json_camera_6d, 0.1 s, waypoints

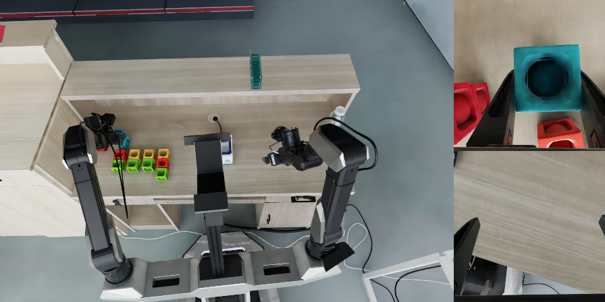R 196 15 1102, -21 -4 98, 95 -26 19, 106. L -483 -67 1251, 12 -17 98, 99 13 -9, 44. Camera 1108, -2 -50 -87
{"right": {"position": [0.196, 0.015, 1.102], "rotation": [-0.242, -0.966, -0.093, 0.947, -0.256, 0.194], "gripper": 0.106}, "left": {"position": [-0.483, -0.067, 1.251], "rotation": [0.108, -0.977, -0.185, 0.987, 0.127, -0.095], "gripper": 0.044}}

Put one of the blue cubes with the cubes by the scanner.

{"right": {"position": [0.196, 0.015, 1.102], "rotation": [-0.242, -0.966, -0.093, 0.947, -0.256, 0.194], "gripper": 0.106}, "left": {"position": [-0.482, -0.070, 1.243], "rotation": [0.094, -0.979, -0.180, 0.989, 0.112, -0.093], "gripper": 0.030}}
